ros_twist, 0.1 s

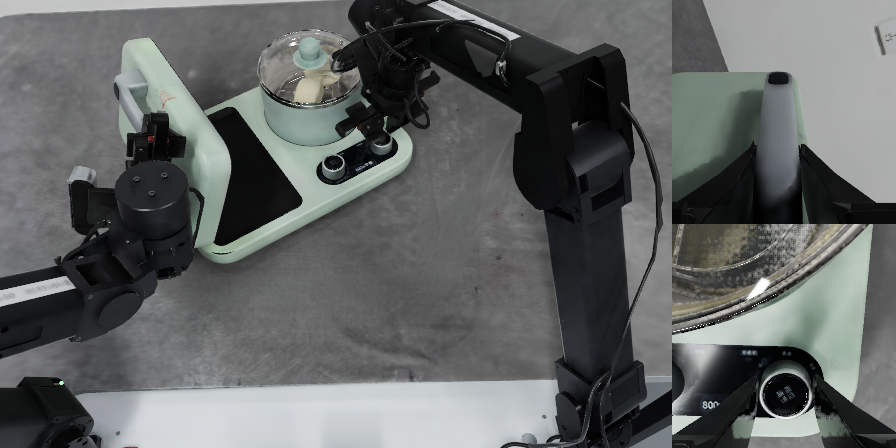R 425 -93 83, 17 11 -98, 53 -85 0, 32. L 313 192 233, 96 25 -10, 18 -31 93, 23. Camera -158 -13 752, 54 -1 -84, -4 -100 -1

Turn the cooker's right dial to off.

right_twist: {linear: {x: -0.001, y: 0.003, z: 0.000}, angular: {x: 0.03, y: 0.00, z: 2.11}}
right_gripper: {position: 0.018}
left_twist: {linear: {x: 0.059, y: -0.101, z: -0.026}, angular: {x: 0.65, y: 0.38, z: 0.00}}
left_gripper: {position: 0.000}
